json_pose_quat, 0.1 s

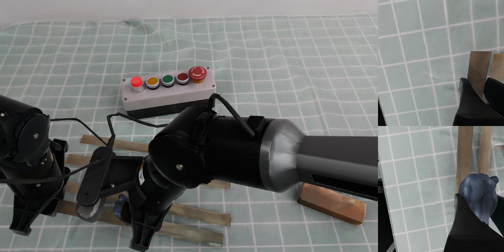R 209 120 81, 6 41 -91, 98 -20 -2, 31. L 235 261 58, 2 17 -99, 98 -18 -2, 21. Camera 30 31 517, 60 2 -80, -2 -100 -3
{"right": {"position": [0.209, 0.120, 0.081], "rotation": [0.143, -0.758, -0.617, -0.159], "gripper": 0.031}, "left": {"position": [0.235, 0.261, 0.058], "rotation": [0.060, -0.767, -0.636, -0.060], "gripper": 0.021}}

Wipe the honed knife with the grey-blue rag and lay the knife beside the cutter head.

{"right": {"position": [0.209, 0.137, 0.073], "rotation": [0.140, -0.756, -0.619, -0.163], "gripper": 0.025}, "left": {"gripper": 0.000}}
